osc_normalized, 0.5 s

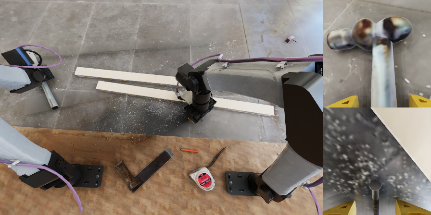R 237 -135 13, -16 -14 -98, 68 -73 0, 31. L 416 594 18, 50 61 -62, 60 -76 -26, 39. Camera 54 -4 577, 35 3 -93, 4 -100 -2

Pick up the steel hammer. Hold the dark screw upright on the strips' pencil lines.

[0.000, 0.000, 0.000, 0.000, 0.000, 0.000, 1.00, 0.011, 0.008, 0.015, 0.005, -0.007, -0.013, 1.00]
